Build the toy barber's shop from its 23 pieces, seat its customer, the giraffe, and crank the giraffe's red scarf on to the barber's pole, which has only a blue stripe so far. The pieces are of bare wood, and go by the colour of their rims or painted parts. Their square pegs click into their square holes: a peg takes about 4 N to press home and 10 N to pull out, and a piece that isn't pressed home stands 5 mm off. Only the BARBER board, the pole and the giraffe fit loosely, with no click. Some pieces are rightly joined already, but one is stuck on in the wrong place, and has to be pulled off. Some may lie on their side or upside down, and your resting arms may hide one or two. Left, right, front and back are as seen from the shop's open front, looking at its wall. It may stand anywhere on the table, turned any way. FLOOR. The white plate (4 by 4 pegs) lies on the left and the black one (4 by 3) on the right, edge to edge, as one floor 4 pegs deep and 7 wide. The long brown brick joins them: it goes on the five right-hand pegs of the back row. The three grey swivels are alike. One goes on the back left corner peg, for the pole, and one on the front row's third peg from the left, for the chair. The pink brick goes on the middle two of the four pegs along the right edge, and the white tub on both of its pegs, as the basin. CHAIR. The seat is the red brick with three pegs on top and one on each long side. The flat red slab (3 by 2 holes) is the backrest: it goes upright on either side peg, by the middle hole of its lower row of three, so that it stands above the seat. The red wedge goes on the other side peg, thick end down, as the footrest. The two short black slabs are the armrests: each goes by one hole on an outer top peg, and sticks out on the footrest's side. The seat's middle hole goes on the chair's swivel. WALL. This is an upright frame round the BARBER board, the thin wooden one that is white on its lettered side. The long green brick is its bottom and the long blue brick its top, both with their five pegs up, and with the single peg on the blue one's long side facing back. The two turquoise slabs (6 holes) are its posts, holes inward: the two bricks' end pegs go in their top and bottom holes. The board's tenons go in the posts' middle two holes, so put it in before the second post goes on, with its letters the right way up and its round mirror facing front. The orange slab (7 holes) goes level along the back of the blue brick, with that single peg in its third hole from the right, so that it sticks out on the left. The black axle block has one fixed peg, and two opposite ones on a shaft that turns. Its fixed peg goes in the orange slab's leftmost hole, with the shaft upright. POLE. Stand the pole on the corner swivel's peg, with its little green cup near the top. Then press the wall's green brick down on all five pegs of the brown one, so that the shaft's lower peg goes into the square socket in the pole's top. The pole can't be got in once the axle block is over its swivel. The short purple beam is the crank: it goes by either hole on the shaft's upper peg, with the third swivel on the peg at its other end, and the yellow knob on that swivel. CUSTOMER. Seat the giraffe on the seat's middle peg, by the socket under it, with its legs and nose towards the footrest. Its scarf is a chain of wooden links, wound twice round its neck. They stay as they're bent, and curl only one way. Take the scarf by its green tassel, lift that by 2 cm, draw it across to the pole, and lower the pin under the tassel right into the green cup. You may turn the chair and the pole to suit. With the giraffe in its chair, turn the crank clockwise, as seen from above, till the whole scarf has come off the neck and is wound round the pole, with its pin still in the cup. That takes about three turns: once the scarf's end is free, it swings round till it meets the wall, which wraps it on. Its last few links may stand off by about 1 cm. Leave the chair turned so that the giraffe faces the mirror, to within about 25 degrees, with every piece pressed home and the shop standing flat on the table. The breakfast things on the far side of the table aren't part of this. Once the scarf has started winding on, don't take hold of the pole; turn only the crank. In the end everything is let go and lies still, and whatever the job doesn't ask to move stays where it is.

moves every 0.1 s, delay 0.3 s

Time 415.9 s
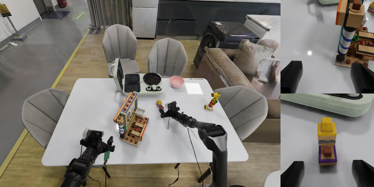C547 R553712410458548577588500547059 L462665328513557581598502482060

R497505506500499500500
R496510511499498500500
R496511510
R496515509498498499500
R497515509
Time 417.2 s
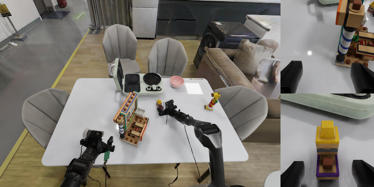C547 R550716416456548576586500550059 L462665328513557581598502482060

R499506502
R500505501
R501505501499500499460
R501505501499500499460
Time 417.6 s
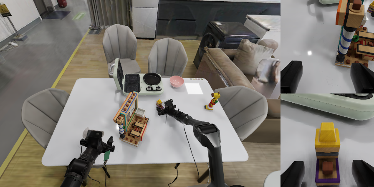C547 R548717418455547576586501550059 L462665328513557581598502482060

R501505500500501499474
R502504500500501500488
R501504500500500499488
R501504499499500500488
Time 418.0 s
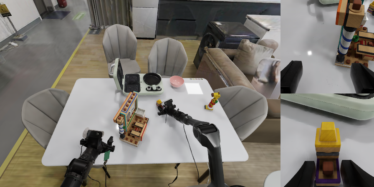C547 R548717418455548576586500551030 L462665328513557581598502482060

R501503499
R501503499
R501503499
R501503499
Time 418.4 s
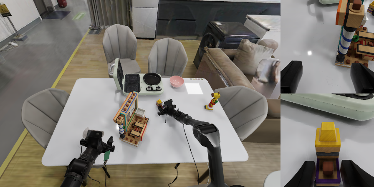C547 R548717418456547576586500550030 L462665328513557581598502482060

R501503499
R501502499
R501502500
R501502500
R501502500
R501502500
R501502500
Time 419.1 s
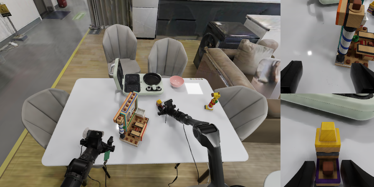C547 R548717418455547576586500550030 L462665328513557581598502482060

R501502500
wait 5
R500492500 L493499508503497500500
R500482500 L486498515507493500500
R499468498501500500490 L478496523512490500500
R498455496503501499490 L473497526515488500500
R498457498504501500490 L480499518511491500500
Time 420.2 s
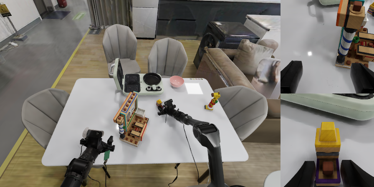C547 R548717418455548576586501551030 L461664330512555582599503484060

R494448496506501500490 L483498515512493499500
R491444492507501500490 L484497514513495499500
R490443489507501499490 L483496514514495499500
R488440486508501499490 L486496511514497498500
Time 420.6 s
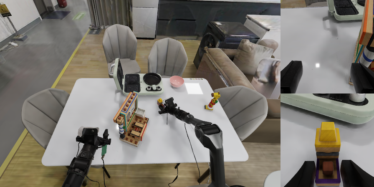C547 R550710417457549576587499549030 L454663337502542591600505496060

R487440484508502499490 L489495509514498497500
R488441483509502499490 L491495508514499497500
R484442484508502498490 L495496504513502496500
R480443484508501498490 L499497501513504495500
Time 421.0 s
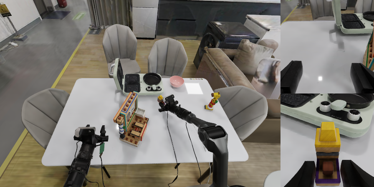C547 R548699414460547578588495548030 L449662341498530595600504501060

R479446485507501498490 L503498499512505494500
R474449484506499499490 L506499496511506492500
R469451483505498499490 L507499494510507491500
R466450483504497500490 L508500492509507489500
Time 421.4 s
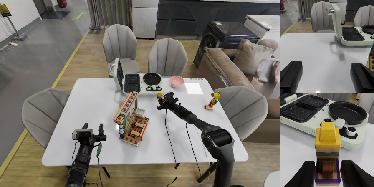C547 R544683409464544582588488545030 L447661343501515599600501499060

R474457488505497500490 L506499494507505492500
R474459486504496501490 L506499492506505491500
R472460482502494501490 L507499490505506490500
R467458478502493501490 L509500488505507487500
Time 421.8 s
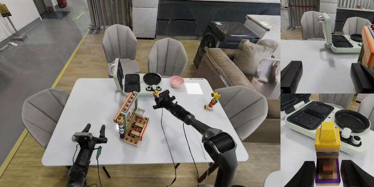C547 R535675403464545582588486546030 L451662342511505599599494489060

R472462482503493502490 L506500491504504490500
R471462481504492503490 L503498491504503491500
R470461478504491502490 L501499492503502491500
R466458474503490502490 L502500491503503490500
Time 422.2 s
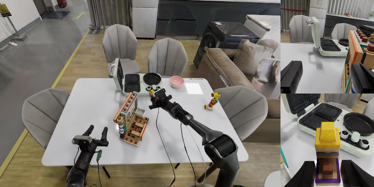C547 R529670399462548579586486549031 L455661339520500598597488480060

R472461480504492503490 L500500493502501492500
R473462479504491504490 L497500496501499494500
R472462476504490504490 L494500499501497496500
R468461471503489504490 L493500499501496496500
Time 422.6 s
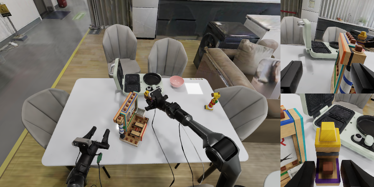C547 R521666392456550574582488557031 L458661337527495596595482473060

R474464478504491504490 L492500499500496497500
R475464476505491504490 L491500500500495497500
R474463473504490505490 L492499500501496497500
R470461469503488505490 L495500500500497498500
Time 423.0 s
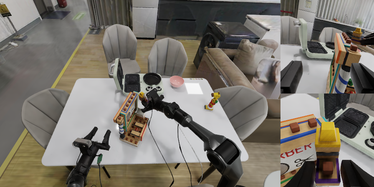C547 R513661384448552568576491565031 L459661336529494596594481471060

R476465476504490505490 L497499500
R475467475504490505490
R472470472503488505490
R469469469503487506490
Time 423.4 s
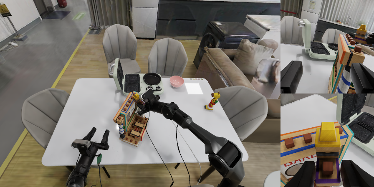C547 R506656376441552561569493572031 L457661336525493597594478474060

R464472467502485506490
R462477468502485506490
R462481470501485506490
R472487479501490505490
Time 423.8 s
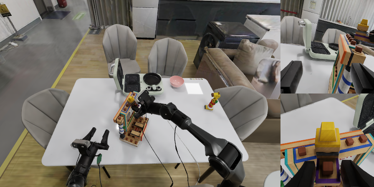C547 R498652368433552553559495581031 L457662336525494597594478475060

R475493483500492504490
R477494485500492504490
R477494485500492504490
R479493485500493504490
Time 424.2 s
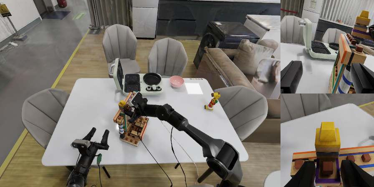C547 R489650359425551542547497588031 L456662336524494597594478475060

R482492486500494504490
R486490489501496505490
R488490491501496505490
R489491492501497505490
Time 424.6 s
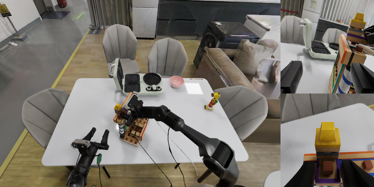C547 R483653356422551535540499591031 L456662336524494597594478475060

R489493492501497504490
R489495492500498504490
R490496492500498504490
R491495493500498504490
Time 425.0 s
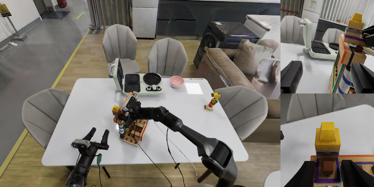C547 R481653354420551533537499593031 L456662336524494597594478475060

R493495494500499503490
R494495494500499503490
R495495494500499503490
R495495494
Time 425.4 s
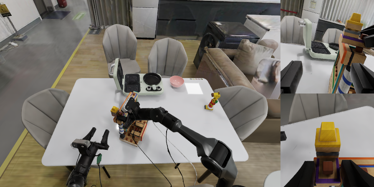C547 R480654353419550532536499593031 L456662336525494597594478475060

R495495494
R496495495
R498495496
R499495499
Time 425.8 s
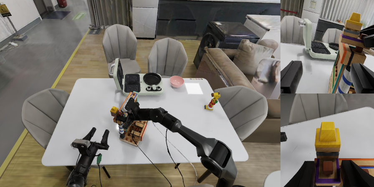C547 R479654353419549532536499593031 L456662336525494597594478475060

R500496500
R501496501
R500496501
R500496500
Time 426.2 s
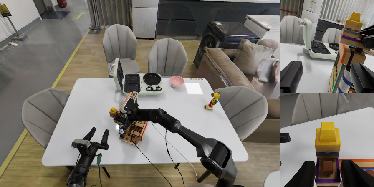C547 R478654352418548531535500594031 L456662336525494597594478475060

R501496501
R501497501
R501497500
R500497500
R500497500
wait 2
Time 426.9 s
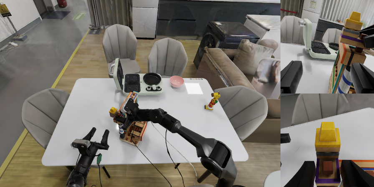C547 R478653352418548531535500594031 L456662336525494597594478475060

hold
R500499500500500501490
R499500500500500502490
hold
R500503500
R500505500
R500505499
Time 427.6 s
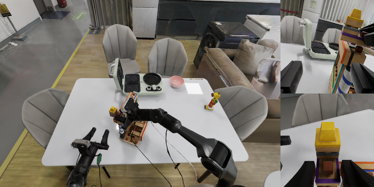C547 R478652352417546531535500594031 L456662336525494597594478475060

R500504499
R500504500
R500502500
hold
